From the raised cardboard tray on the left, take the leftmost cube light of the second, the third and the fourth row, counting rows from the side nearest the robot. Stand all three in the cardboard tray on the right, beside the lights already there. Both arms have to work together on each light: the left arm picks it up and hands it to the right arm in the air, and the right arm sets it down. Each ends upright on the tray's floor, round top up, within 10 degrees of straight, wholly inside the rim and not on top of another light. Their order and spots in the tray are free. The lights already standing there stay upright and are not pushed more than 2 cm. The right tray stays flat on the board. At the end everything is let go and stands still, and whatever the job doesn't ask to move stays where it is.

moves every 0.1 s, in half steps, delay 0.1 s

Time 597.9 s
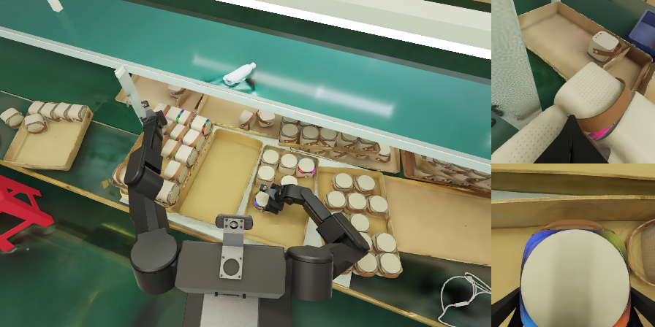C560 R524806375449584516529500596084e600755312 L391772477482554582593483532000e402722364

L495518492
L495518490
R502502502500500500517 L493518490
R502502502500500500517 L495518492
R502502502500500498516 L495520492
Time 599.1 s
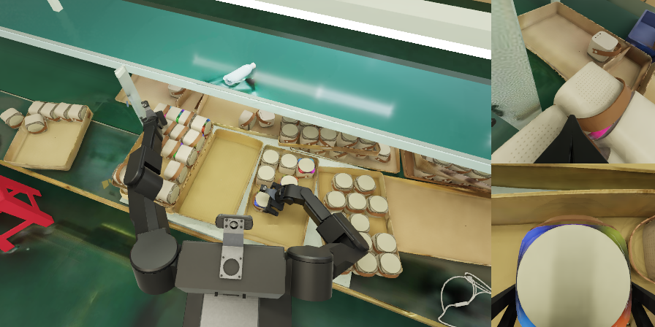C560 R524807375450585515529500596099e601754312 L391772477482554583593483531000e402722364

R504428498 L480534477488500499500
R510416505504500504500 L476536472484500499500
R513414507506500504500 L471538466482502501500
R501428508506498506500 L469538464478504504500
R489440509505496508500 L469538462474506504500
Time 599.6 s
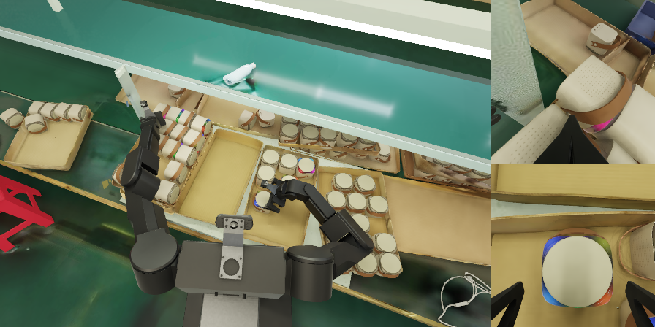C560 R524792374447584514528502596099e603751314 L390772474488560579594482528000e399721363

R483452511505496508500 L469538460472508506500
R475456514505494510500 L467536460475510508500
R473458512503494512500 L467536456473514510500
R469460514503494512500 L465534457471516510500
R467464513503494512500 L465532457471518512500
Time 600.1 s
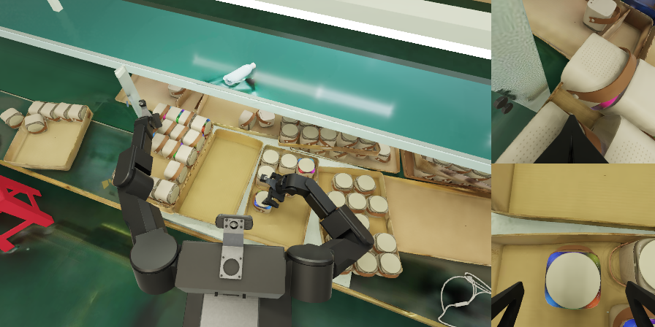C560 R520784376442580513524502597099e603749317 L389773469498573569598488516000e395718361

R469464512503496512500 L465530457471518512500
R471466514501496510500 L462528455475516512500
R473466516501496510500 L460526455477514512500
R473466518503496512500 L460526455481514511500
R473470514501496510500 L460524455485510511500
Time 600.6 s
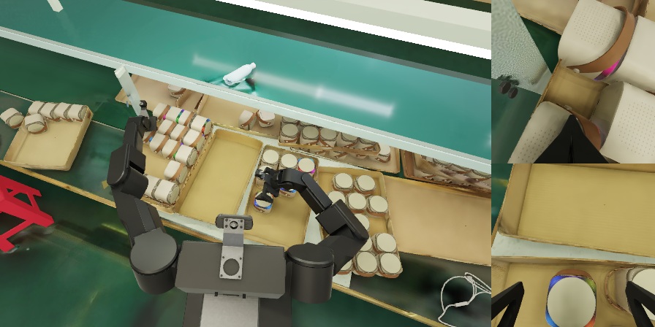C560 R512777379436576512520501598099e599749322 L388774462506582557600494499000e391714359

R473468514501496510500 L460522453487508509500
R471464516501496512500 L466522452489510509500
R473468514501496512500 L471522456490510507500
R475470516501496510500 L477520458490510507500
R473468516501496510500 L477520456490508507500
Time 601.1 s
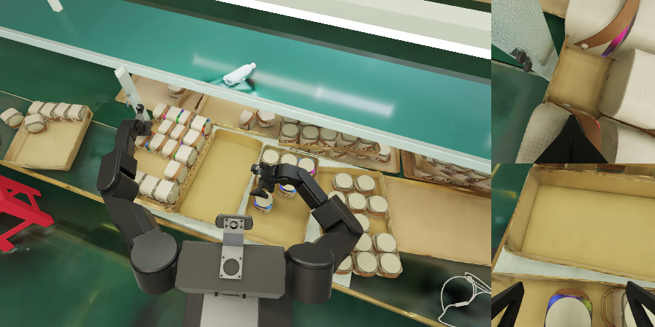C560 R506770381429570510516502599099e596749327 L383774455507585552599497490000e383714354

R473466518501496510500 L479520455492510505500
R473468514501496510500 L479520455492512505500
R473470514501496510500 L477518456490510505500
R473470514499494512500 L479518457490510505500
R473468516499494512500 L479518457490510505500
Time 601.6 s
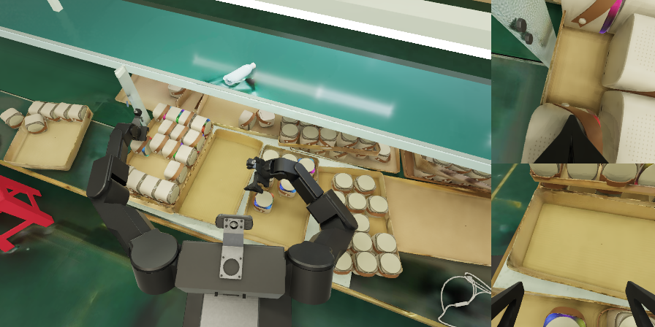C560 R499764384424564508511502599099e591748332 L381774447511587548598499480000e377714348

R475468516501496510500 L479518457490508507500
R473470514501496510500 L479516457492510507500
R471470512501496510500 L483510467492508505500
R473468514499496510500 L488504477492504505500
R473466512499494510500 L495484488494504504500
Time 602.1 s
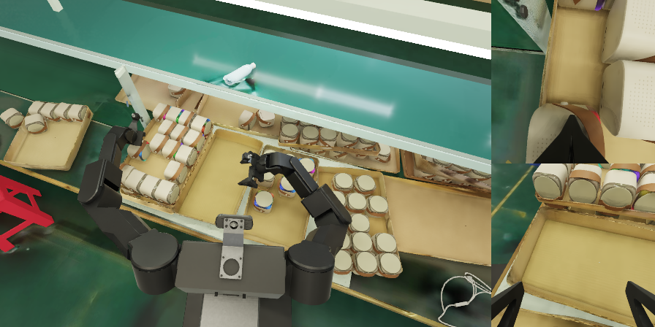C560 R492757387419558505507501600099e586748337 L378774441512589544596500474000e373714344

R473468516501496510500 L500466494
R471470514501496510500e473500518 L495456492496502502525e489490491
R473472512501494510500 L493450488496506502525e487488489
R475466514499496512500 L489454489498506502540
R481466517499498510500 L487470483496506504533
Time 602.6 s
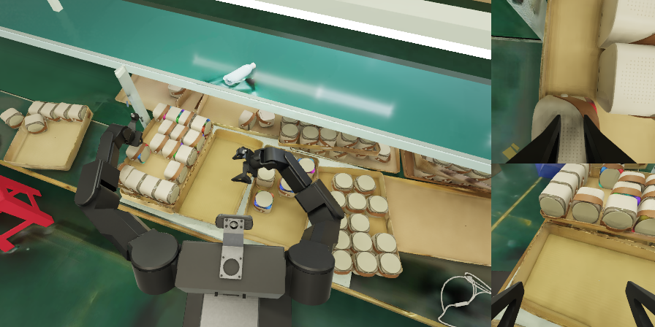C560 R485752389415553501502501600099e581747341 L377771435511593535596500471034e371713342

R487472515501500508500 L493474490498506502521
R489478511501500508500 L498476494500506502536
R491480511501498508500 L498476496500504500531
R491480511500498506500 L496474494500504500518
R491478513 L494476496500504502500
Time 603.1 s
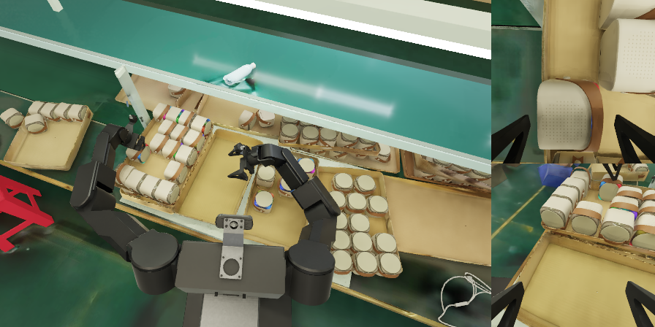C560 R482748391413549500500500600099e578746344 L375770431510595530595500468084e369712340

R495482508 L498476500
R494482506498500506500 L500476500500502500508
R492482507498498506500 L500476498500504500508
R494484506 L498476502502504500505
R496486506 L498476506
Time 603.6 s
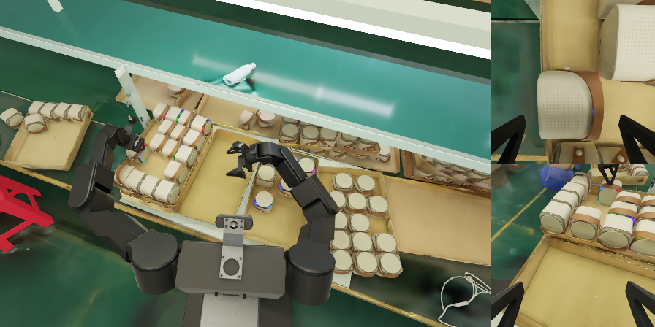C560 R480746392412548499499500600099e577745345 L374769429511596527594499466092e368711339

R500490504 L501478508
R500492504 L501480508
R500490504 L501482508
R500490502 L501480508
R500492502 L498484506
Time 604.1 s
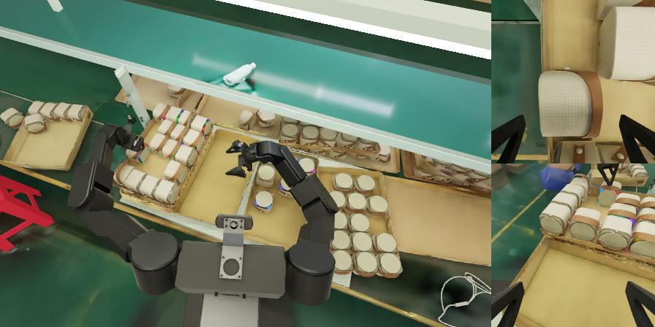C560 R480746392412548499499500600099e576745345 L374767430511595528594500465092e368710339

R500494502 L498492502
R500496502
hold
hold
hold
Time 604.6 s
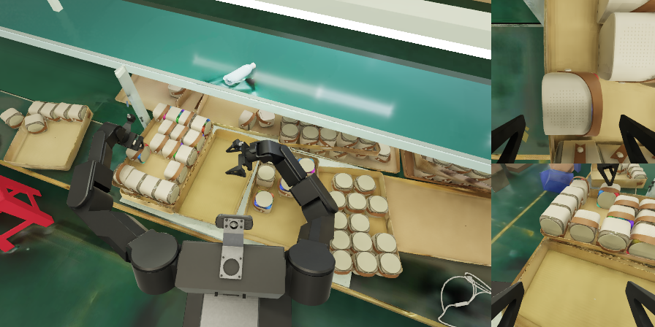C560 R480745392412547499499500600099e576745346 L374766430511595529594500465092e368710339

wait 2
L500508500
L500514500
L498532500
L498546498
L500542496
L504548494
L506546498
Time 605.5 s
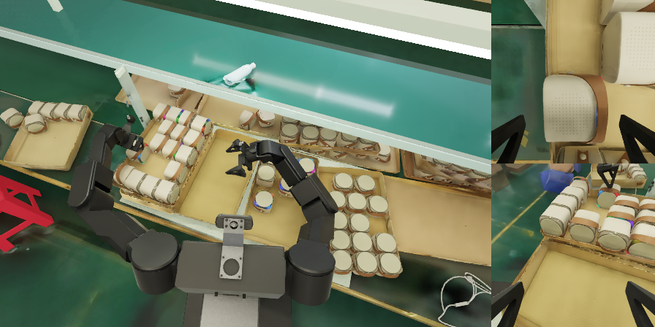C560 R480745392412547499499500600099e576745346 L373770431512594531594500465092e369711340

L504548496
L504542494
L504538494
L504536494
L506538494
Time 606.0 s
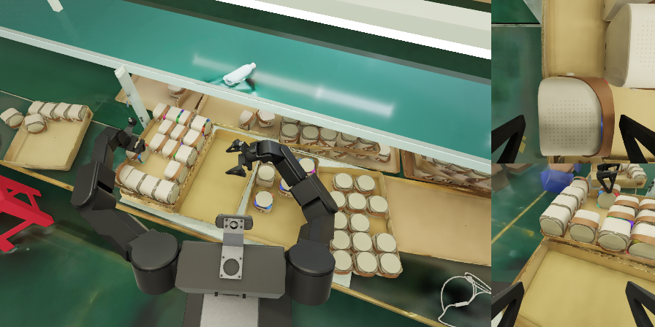C560 R480745392412547499499500600099e576745346 L373774431512594531594500465092e370712341

L506534494
L506532496
L506530496
L506528494
L506526494
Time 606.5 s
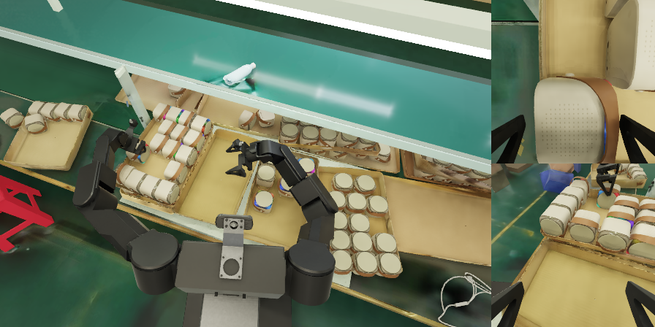C560 R480745393412547499499500600099e576745346 L373776431512594531594500465092e370713341

L504524494
L506524494
L506524496
L506522496
L506516498
L502508498
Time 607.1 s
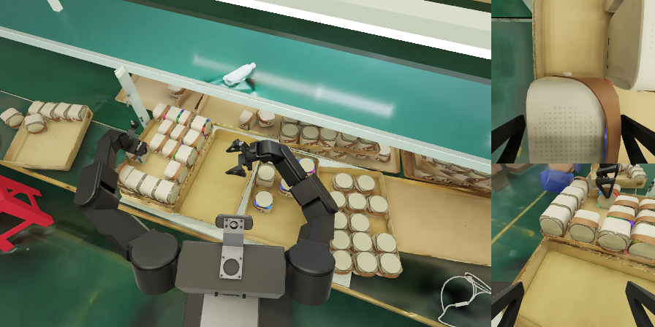C560 R480745393412547499499500600099e576745346 L374779431511595529594500465092e371714342

L498504498
hold
hold
hold
hold
L500500500500502500460
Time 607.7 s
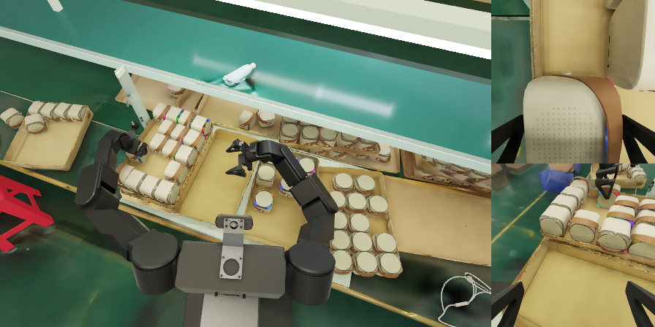C560 R480745393412547499499500600099e576745346 L374779431511595529594500465092e371714342

L502500500500502500460
L500500502500500500460
L502498500500500500460
L500498500500500500460
L502498502502500500460
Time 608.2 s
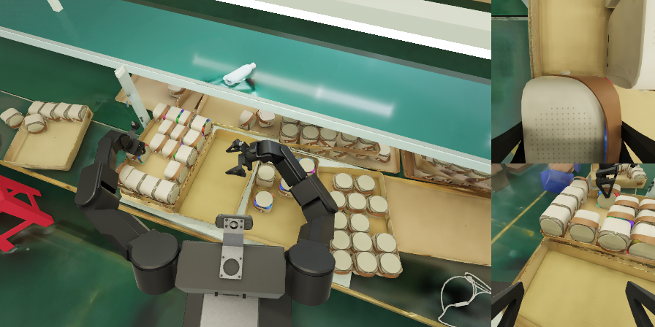C560 R480745393412547499499500600099e576745346 L374779430511595529593500464072e371714342

L502490500
L500482500
L500454500
L496426502
L494390506506500500490
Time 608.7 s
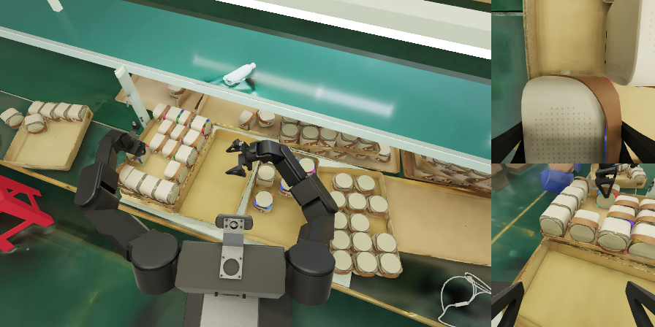C560 R480745393412547499499500600099e576745346 L374777428510596525593500464072e370713341

L495362514510500497490
L513364513511500491490
L522380504509498489490
L545418489507496483490
L561440481506494477490
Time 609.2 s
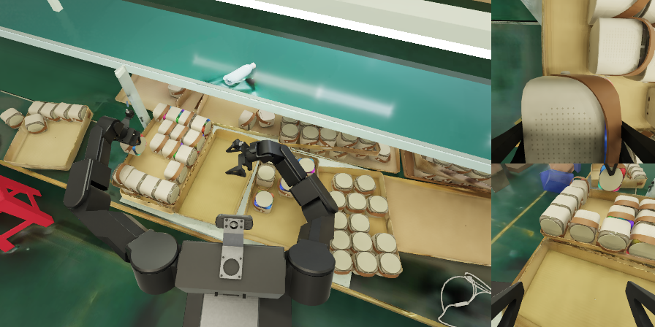C560 R480745393412547499499500600099e576745346 L378755428515596526595494469072e366707337

L554462478505500482490
L556484472501500482490
L562482469500494478490e482488473
L566478467502496478490e480482471
L561480463501498484490
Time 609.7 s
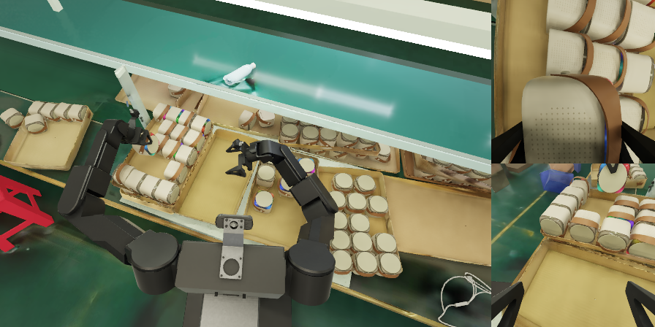C560 R480745393412547499499500600099e576745346 L394753421531592525594475475072e363708332

L570476467500498478490
L573484462500498476490
L568484465500496478490
L566478465500496478490
L566474469502496476490
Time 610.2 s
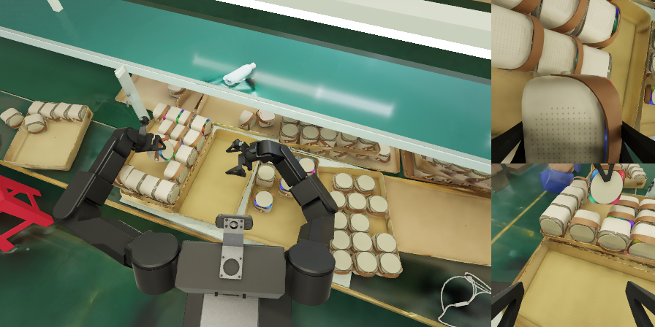C560 R480745393412547499499500600099e576745346 L411753414547585525588456483072e361709329

L568478465502496476490
L566480465502496478490
L565478463500496478490
L568476465500496476490
L570476465502496476490
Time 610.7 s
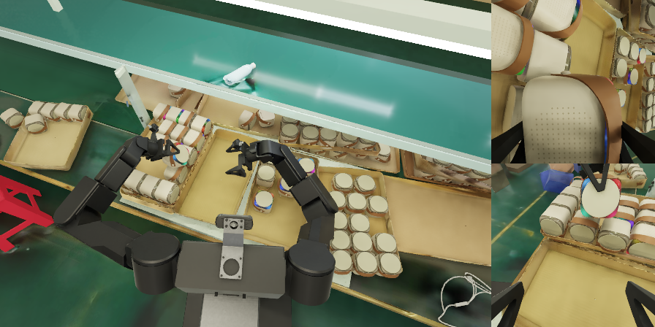C560 R480745393412547499499500600099e576745346 L428752406561574527578439491072e361713326

L572478465502496476490
L576478464502498476490
L580478464500498476490
L578478464500498476490
L550478476503502484490e514552493
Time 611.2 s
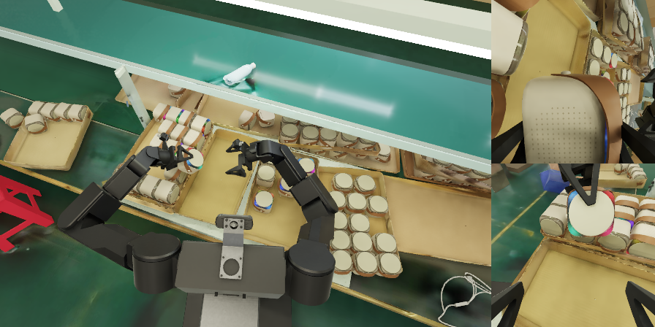C560 R480745393412547499499500600099e576745346 L444752399572562530566425499072e362720324

L541478479503502486490e517560491
L545476487505496482490
L547476478503500482490
L537476481503500486490
L529480486503498490490e521552490
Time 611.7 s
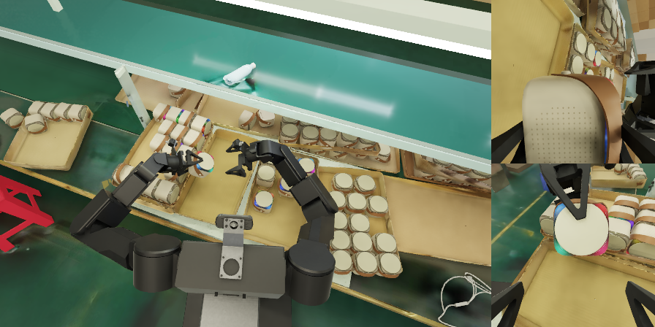C560 R480745393412547499499500600099e576745346 L453752395578555531558418501072e365730323

L523478488503500490490e523556490
L527476490505502488490
L517478491503502492490
L512478493504498494490e516530493
L516478493503498492490e521540492
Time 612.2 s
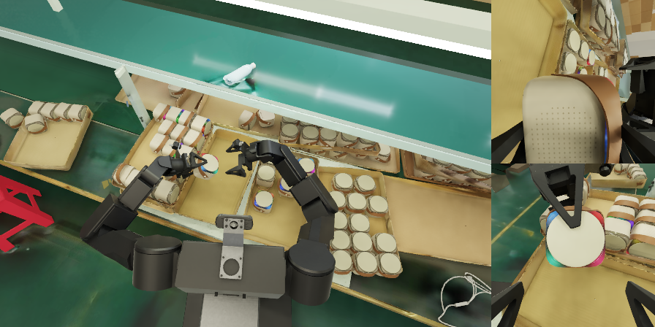C560 R480745393412547499499500600099e576745346 L456752393579553532555416503072e369738322

L525478490505502490490
L514480493504502494490
L500480498
L498480500e506512496
L500482500e506512496
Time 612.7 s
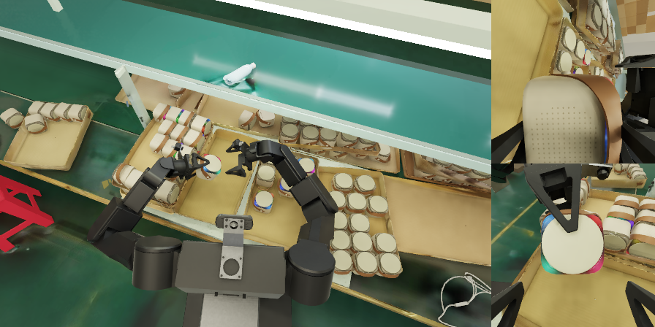C560 R480745393412547499499500600099e576745346 L459751392581550531552415503072e371743321

L504480500506500496490
L502482498506500498490
L498486500
L498492498
hold
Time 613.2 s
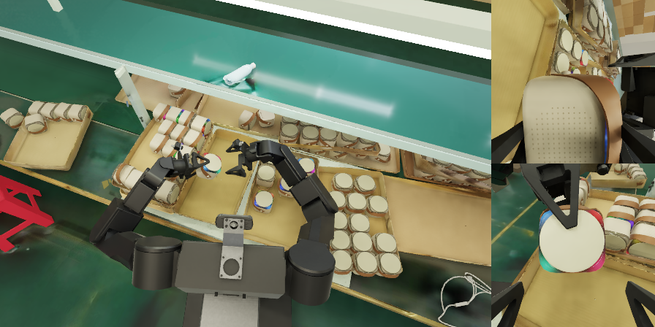C560 R480745393412547499499500600099e576745346 L460749392581548532551414501072e372745321

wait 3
R490502499
R482506497
R461512493
R453520493
R461518493
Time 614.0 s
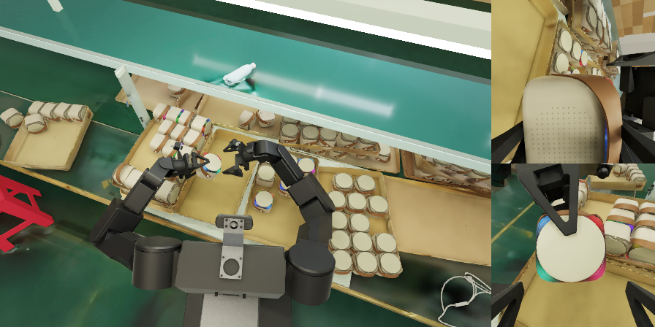C560 R474745392411546500499499600099e573746347 L460749392581548533551414501072e372745321

R469524494
R476526498
R476524496
R477522494
R482522495
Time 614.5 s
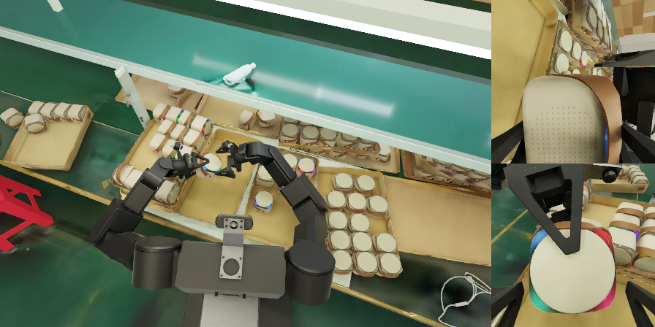C560 R469747392411546500499499600099e568748347 L459749392581548533551414501072e372745321

R488520495
R488520495
R486520497
R482520495
R488516495
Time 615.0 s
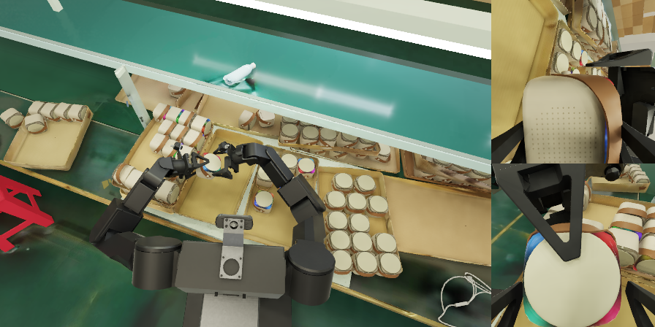C560 R466749392411546500499499600099e566748348 L459749392581548533551414501072e372745321

R494516496
R498514496
R498514496
R498514496
R498514496
R498510496
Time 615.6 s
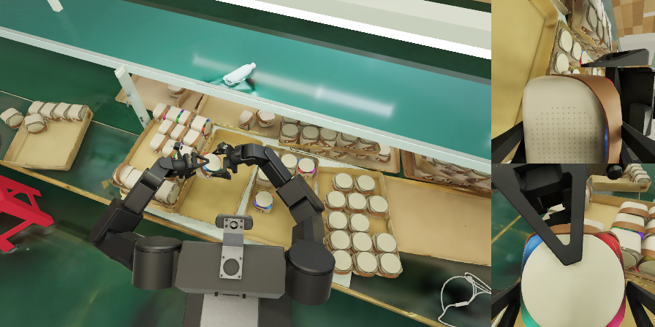C560 R465750392411546499499500600099e565749348 L459749392581548533551414501072e372745321

R498504498
hold
hold
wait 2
R500502500500500500460
R500500500500500500460
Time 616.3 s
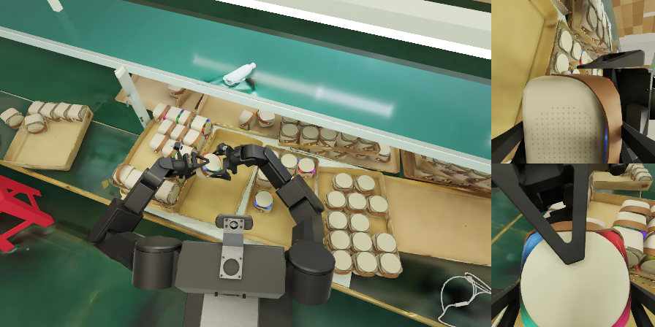C560 R465750392411546499499500600085e565749347 L459749392581548533551414501072e372745321

R500500500500500500460
R500500500500500502460
R500500500500500502460
R500500500500500500460
L502498502500500498529
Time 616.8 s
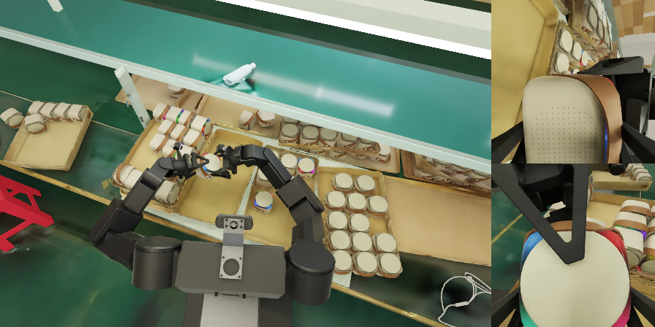C560 R465751391411546499499500600084e565749347 L459749392581548533551414501072e372744321

L502498502500500500529
L500500502500500500526
R500494500 L504504500498502500506
R500494500 L502506500
R500494500 L500504500
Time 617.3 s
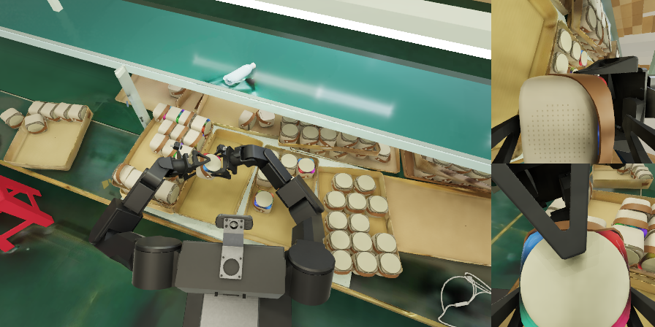C560 R465751392412547499499501600084e565749347 L459749392582548533550414501099e372744320

R500496500
hold
R502500500 L498500498
R514506503 L483492493
R525514508 L469482488e490502477
R551524510498504496490 L449470486e483498465
R573534511497508492490 L445462484
R588536499497510488490 L450466482
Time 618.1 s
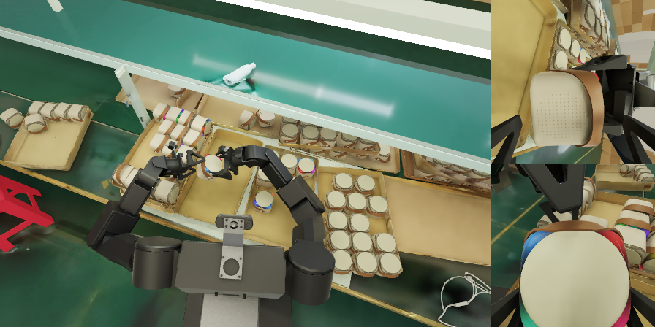C560 R470755392412548499499500600084e568750345 L452744389582548531550413501099e370744317

R583524486497510488490 L459468485
R566504475502506494490 L471474486e497508480
R564502473504504494490 L477478488e505516484
R570506473501506492490 L483480493
R574510472499506490490 L487482489
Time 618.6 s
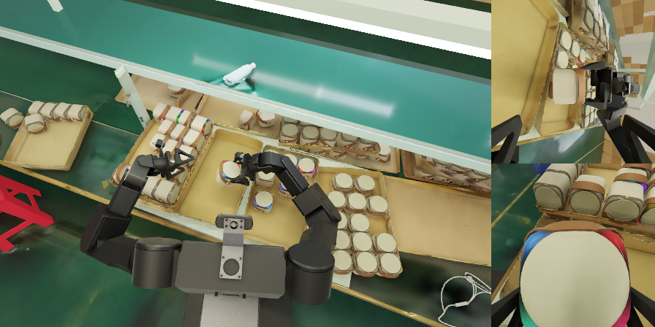C560 R488762388418557504506502600084e582751337 L445737387581548532551414501099e367742313

R574510472499506490490 L489490491
R572508474501508490490 L489494493e505512492
R572508473501506490490 L494498494e510518493
R572510471499506490490
R572508473499508490490 L502500496
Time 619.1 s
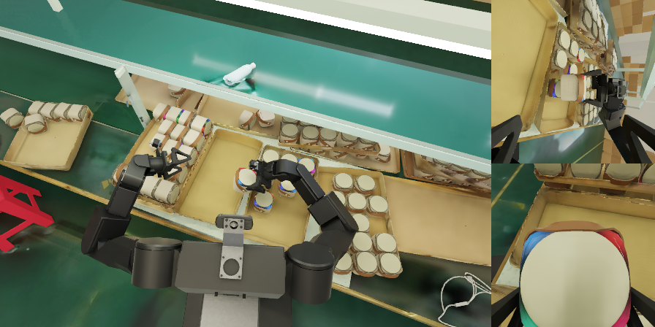C560 R505768382425566507512503599084e595749327 L443736386582548531551414501099e367743312

R572508473501506488490
R572510471501506488490
R570510473501506490490
R572512471499506488490 Le508514499
R572512474499508488490 Le510514499
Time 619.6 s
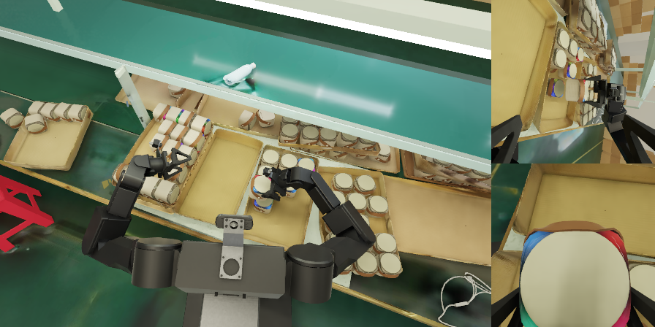C560 R522773375433574510519503598084e606745316 L443736386581549532551414501099e368744312

R574512474501508488490 L506498500
R572512473501506488490
R574514472501506486490
R572514474501508486490
R570514475501506486490e528480450
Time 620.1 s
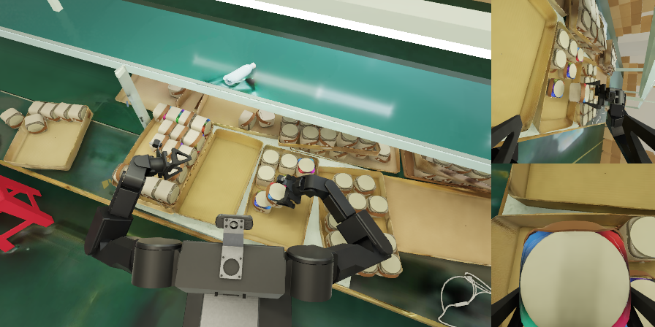C560 R539778369442580513525503597084e614741305 L443736386582548532550414501099e369745312

R562526477501504488490
R555540482501506490490
R541530487499506492490
R530540496500504496490
R520556504
